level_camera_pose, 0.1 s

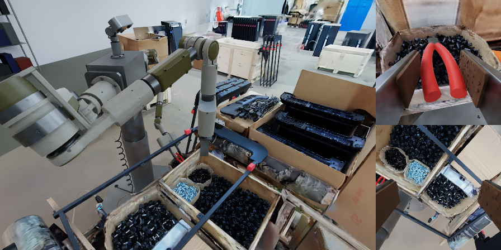R 57 401 475, 0 100 -1, -10 -1 -99, 84. L -69 879 912, 52 46 -72, -80 -3 -60, 41. Camera 1002, 0 56 83, 100 0 0
R514600369500600499490499401084 L483720478552546428420497440041

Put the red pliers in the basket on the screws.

L483720478552547428420496440000
